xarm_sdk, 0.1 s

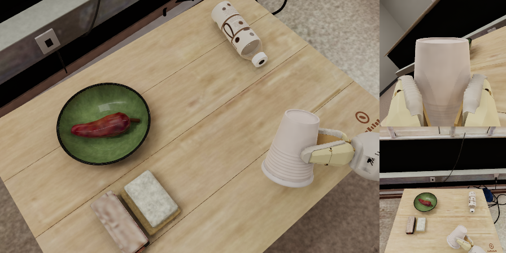R 365 -121 121, 77 64 -1, 51 -63 -58, 75. Camera 308 216 704, 35 -30 -89, -65 -76 1
arm.set_servo_cartesian([365.1, -121.2, 121.1, -91.0, -54.3, -49.7])
arm.set_gripper_position(438)

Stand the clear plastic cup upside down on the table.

arm.set_servo_cartesian([365.1, -122.9, 112.7, -90.9, -77.1, -50.2])
arm.set_gripper_position(201)
